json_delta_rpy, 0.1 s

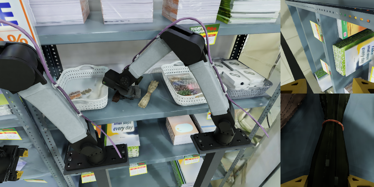R 338 68 25, 72 -23 -66, -22 -97 10, 30. L 22 483 5, 49 -11 -86, 85 -17 50, 39. Camera -348 139 521, 80 -13 -59, -16 -99 0

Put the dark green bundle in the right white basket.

{"right": {"position": {"x": 0.5, "y": 0.6, "z": 0.4}, "grip": 0.24}, "left": {"grip": 0.43}}
